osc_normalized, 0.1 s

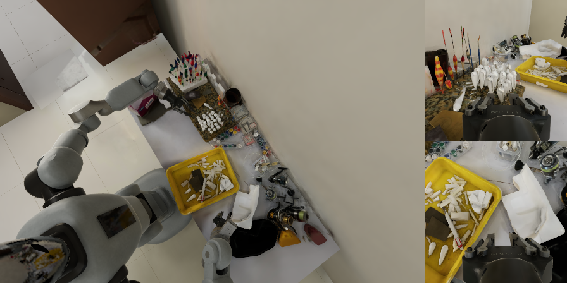R 357 -245 162, 28 10 -95, 34 -94 0, 29. L 512 288 97, 36 -87 -34, -92 -38 0, 30. Camera 409 -52 1141, 10 14 -99, 83 -56 0

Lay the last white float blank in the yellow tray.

[0.000, -0.003, 0.001, 0.000, 0.000, 0.000, 0.42, -0.001, -0.007, -0.002, 0.000, 0.000, 0.000, 0.42]
